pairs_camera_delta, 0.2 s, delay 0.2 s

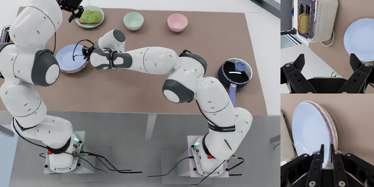R -316 -209 1268, -64 19 74, 73 43 52, 16. L -391 -367 1054, -65 49 58, 70 8 71, 87. Camera 1130, 1 -43 -90

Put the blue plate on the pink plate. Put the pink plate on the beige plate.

R: position x=-4 y=-2 z=-2 rotation rx=+0.1 ry=-0.6 rz=-0.1 grip=+1 | L: position x=+0 y=+0 z=+0 grip=+1
